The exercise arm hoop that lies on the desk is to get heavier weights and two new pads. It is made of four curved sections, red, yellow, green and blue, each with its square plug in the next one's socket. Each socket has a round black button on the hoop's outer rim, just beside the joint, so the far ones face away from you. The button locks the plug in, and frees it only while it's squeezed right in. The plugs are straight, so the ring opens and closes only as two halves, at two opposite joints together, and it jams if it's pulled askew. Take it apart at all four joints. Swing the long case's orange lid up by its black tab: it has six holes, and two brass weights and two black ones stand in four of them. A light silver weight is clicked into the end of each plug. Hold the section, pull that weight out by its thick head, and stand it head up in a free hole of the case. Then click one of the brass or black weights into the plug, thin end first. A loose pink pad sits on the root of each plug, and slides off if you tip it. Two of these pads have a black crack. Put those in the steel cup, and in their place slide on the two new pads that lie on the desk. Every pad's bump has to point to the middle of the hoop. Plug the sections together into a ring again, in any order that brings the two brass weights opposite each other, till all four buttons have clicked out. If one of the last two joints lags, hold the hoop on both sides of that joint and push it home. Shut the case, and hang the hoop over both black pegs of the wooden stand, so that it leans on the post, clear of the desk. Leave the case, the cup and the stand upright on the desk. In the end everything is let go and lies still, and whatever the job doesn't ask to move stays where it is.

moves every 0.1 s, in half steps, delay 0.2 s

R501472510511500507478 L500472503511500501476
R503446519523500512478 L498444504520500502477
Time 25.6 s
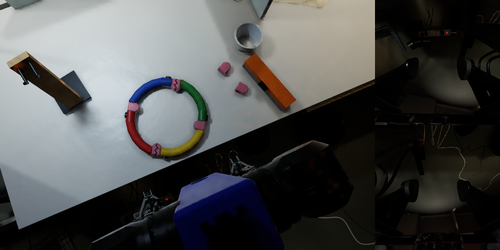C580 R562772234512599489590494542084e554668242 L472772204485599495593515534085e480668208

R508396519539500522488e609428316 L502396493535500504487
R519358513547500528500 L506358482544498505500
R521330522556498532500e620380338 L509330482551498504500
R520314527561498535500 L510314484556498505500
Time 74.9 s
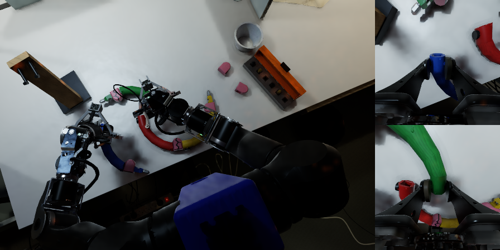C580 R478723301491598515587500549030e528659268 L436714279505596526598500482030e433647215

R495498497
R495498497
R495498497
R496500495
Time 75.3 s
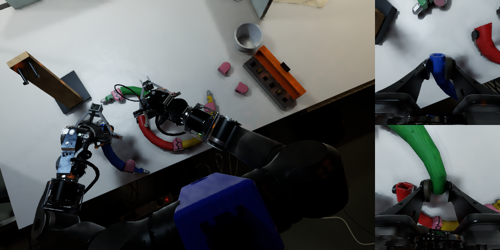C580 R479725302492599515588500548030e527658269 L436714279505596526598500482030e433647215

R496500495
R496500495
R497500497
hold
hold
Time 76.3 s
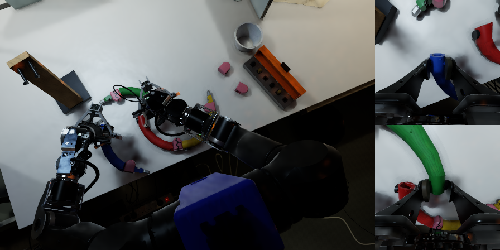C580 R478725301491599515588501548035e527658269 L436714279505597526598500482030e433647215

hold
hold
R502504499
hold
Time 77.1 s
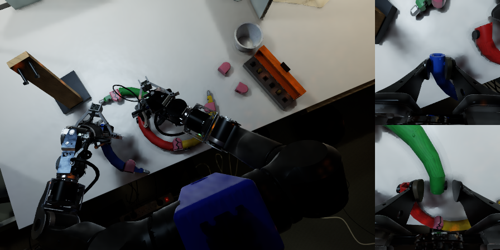C580 R477724301490598515588502548061e528659268 L436714279505597526598500482030e433647215

R539438493513498515500 L499496540521492482490
R577442474518498524500 L511486572534486469490
R598440461523498533500 L529478596542482460490
R616442452528498539500 L559470607542480457490
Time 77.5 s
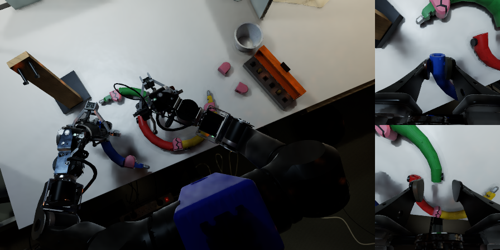C580 R480710300481596521587507549061e539662266 L435713284511593535599494486030e434648216

R621444448529500541500e667498369 L579462606539480459490
R621450445533500543500e663468349 L603458597536482462490
R619456439536502546500 L614460582533484464490
R607474444532502538500 L625464567530486467490
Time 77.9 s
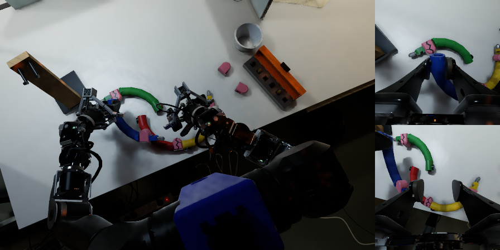C580 R499696294453578541582521554061e569664250 L445707303526575561595471495030e439653221

R594486450529502531500 L630462561525488468490
R566498463518500519500 L622464551522490471490
R543508474508500509500 L610466546521492475490e573532515
R521506488 L580476532514494483490
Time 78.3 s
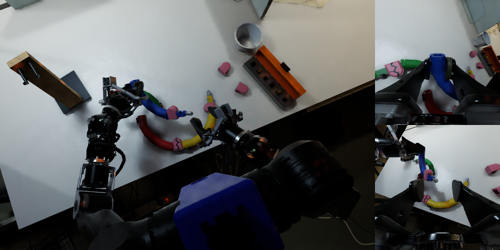C580 R515687286434548558574530560061e592652229 L466700316531556577589454498030e450659224

R509504495 L558482522511494485490
R504504499 L530488511506498492490
R501502502 L515492506
L507494505
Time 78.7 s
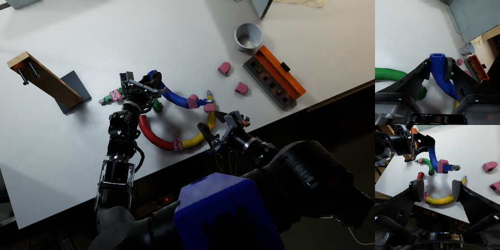C580 R519687284433545559573531560061e596648226 L478697321533546582584445497030e459663226

L507494505
L507494505
L505496503
L503496503
hold
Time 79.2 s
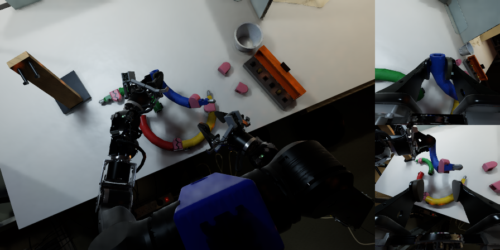C580 R519688284433545559573531560061e596648226 L479697321533546583583445497030e460663227

hold
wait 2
R520500512496494514469
R541500520490490529469
R561498548491484539482
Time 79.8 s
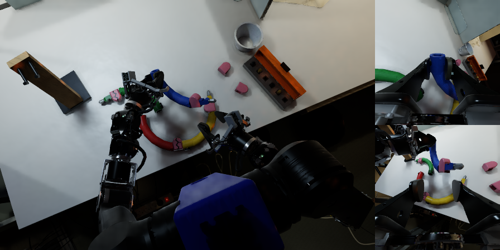C580 R519687284431543558572534561055e597647227 L480696321533545583583444497030e460663227

R562492561489480546500
R541488570497484534500
R511484569504490523500
R474500543503494513500
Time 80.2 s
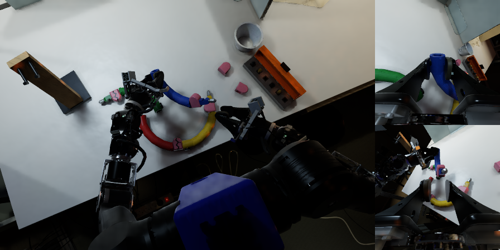C580 R528686292414525545550558564031e603644237 L480696321533545583583444497030e460663227

R453522522e468536530
R451526504e470532520
R460520502
R477510504
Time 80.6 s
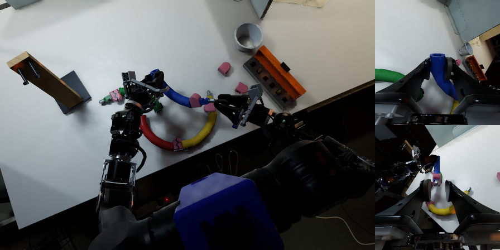C580 R524687298411517542543561566031e600647244 L480696321533545583583444497030e460663227

R488504502
R496500501
hold
hold
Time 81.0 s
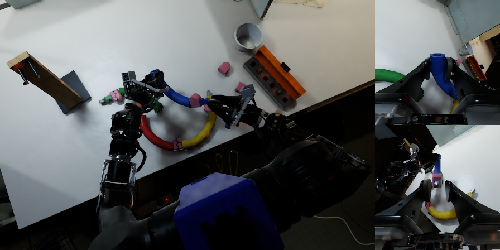C580 R521689299411517542543561567031e597650246 L480696321533545583583444497030e460663227

hold
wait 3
R499498498501500502470
R497498497501500502470
R497498497500500500484
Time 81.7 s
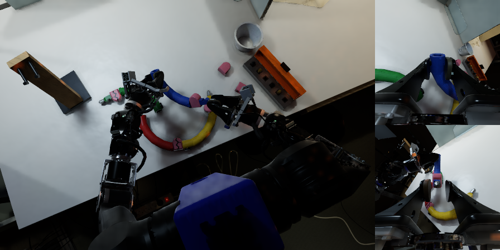C580 R521689299411517542543561567023e597650246 L480696321533545583583444497030e460663227

R499500498500500500489
R502500499495496488489
R502500499490490479489
R504494499492488478490
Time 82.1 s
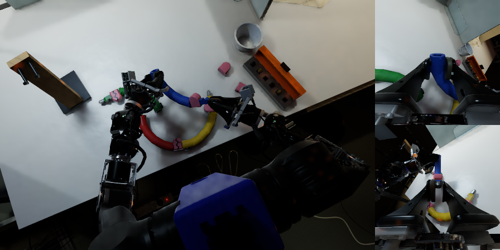C580 R520689299411517542543561566012e597650246 L480696321533545583583444497030e460663227

R507494499496490483490e523474528
R516490500498494488490
R523486499499496493490
R531480500 L494504500
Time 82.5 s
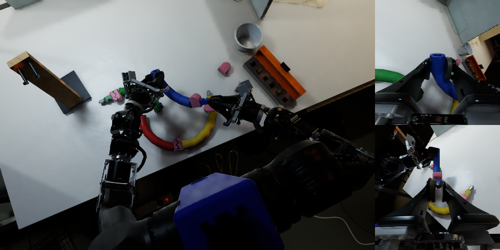C580 R521688299412530536547559566012e601646249 L480696321534545583582444497030e460663227

R539480496 L493506498
R537482497500500500490 L493504498
R532482494 L496502498
R520490496
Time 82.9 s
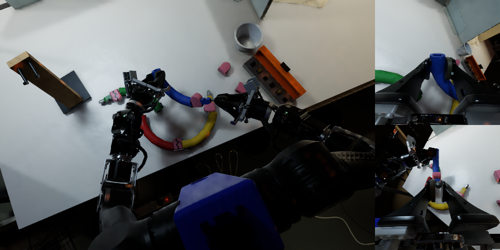C580 R526685299412532535548558566012e605641251 L481696322534545583583444496030e460663227

R510498497
R503500497
hold
hold
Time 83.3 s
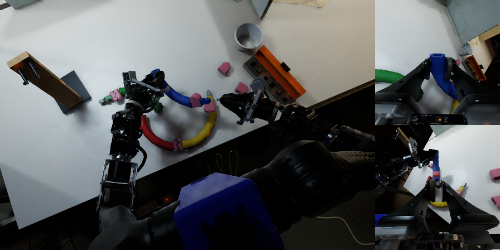C580 R529683299412532535547558566012e607637251 L480696322534545583583444497030e460663227

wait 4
R526514515498504486490
R549528530494506471490
R581548552491510450490
R602560568488510437490
R613560578489512431490
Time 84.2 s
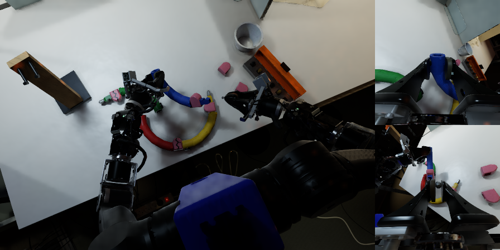C580 R535687302418544536556554563011e609634254 L480696322534545583583444497030e460663227

R611554585490512432490
R605554581490512435490e480516541
R602550584491512437490e468532540
R573540572495512454490
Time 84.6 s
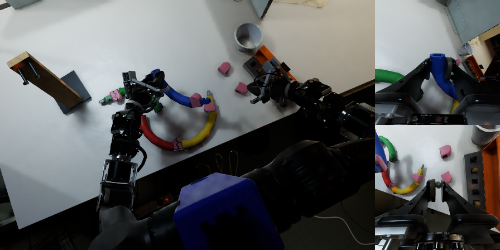C580 R558701315451580534580526553011e609630262 L480696322534545583583444497030e460663227

R548534557497508469490
R519536531497504484490
R501536517
R491524505
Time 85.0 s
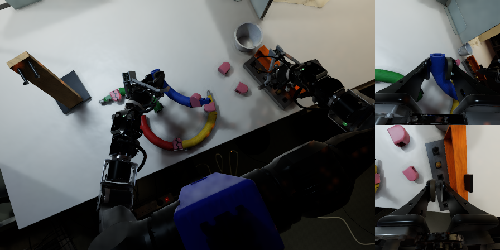C580 R574710326481593532588501547011e604635268 L480696322534545583583444497030e460663227

R493510501
R494500502
R495500504
R497500503
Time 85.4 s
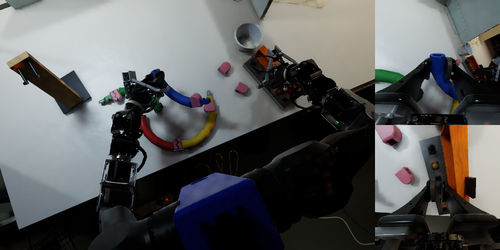C580 R574714327483593531589501546011e601638269 L480696322534545583583444497030e460663227

R497502503
R497502500
hold
hold
hold
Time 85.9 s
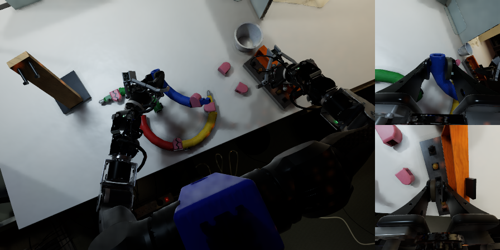C580 R573714327483593531588501547011e601639269 L480696322534545583583444497030e460663227

R500510503
R501520504
R500524503
R498524501
R498520501
R499520498
